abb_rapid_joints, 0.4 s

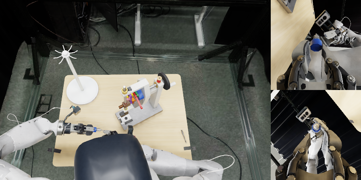R joints -69 -47 15 -126 71 0 -28, 301 91 169, 55 79 -27, -61 17 -77, 24. L joints 16 -27 32 -92 -59 -45 -41, 325 154 166, 1 -97 -23, -12 -23 96, 24. Camera 17 -44 1255, 44 -3 -90, -1 -100 2
T_ROB_R: MoveAbsJ [-68.8,-47.4,14.8,-126.3,71.1,0.0,-27.8], vmax, fine, tool0;
T_ROB_R: g_MoveTo 24.2;
T_ROB_L: MoveAbsJ [15.8,-27.2,32.0,-92.4,-59.1,-44.5,-41.4], vmax, fine, tool0;
T_ROB_L: g_MoveTo 24.0;

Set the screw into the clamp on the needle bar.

T_ROB_R: MoveAbsJ [-68.4,-44.8,14.8,-128.4,68.4,0.8,-29.2], vmax, fine, tool0;
T_ROB_R: g_MoveTo 24.4;
T_ROB_L: MoveAbsJ [16.8,-28.1,32.1,-92.2,-60.8,-44.4,-40.5], vmax, fine, tool0;
T_ROB_L: g_MoveTo 0.0;
